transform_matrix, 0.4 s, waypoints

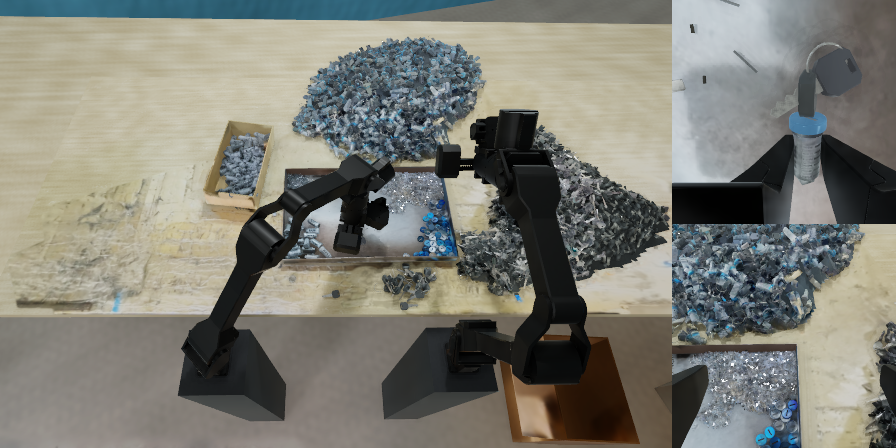R 351 -279 284, 78 -2 -63, -1 -100 2, 86. L 312 -32 23, -2 3 -100, -98 20 3, 11. Camera -173 24 906, 50 -2 -87, -1 -100 2
right matrix: 0.630 -0.008 0.777 0.351 0.010 -1.000 -0.018 -0.279 0.777 0.019 -0.629 0.284; gripper: 0.086
left matrix: -0.196 -0.980 -0.021 0.312 -0.980 0.195 0.035 -0.032 -0.030 0.028 -0.999 0.023; gripper: 0.011

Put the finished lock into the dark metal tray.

right matrix: 0.630 -0.007 0.777 0.351 0.010 -1.000 -0.018 -0.278 0.777 0.019 -0.630 0.284
left matrix: -0.203 -0.979 -0.024 0.312 -0.979 0.203 0.037 -0.033 -0.031 0.031 -0.999 0.019; gripper: 0.025
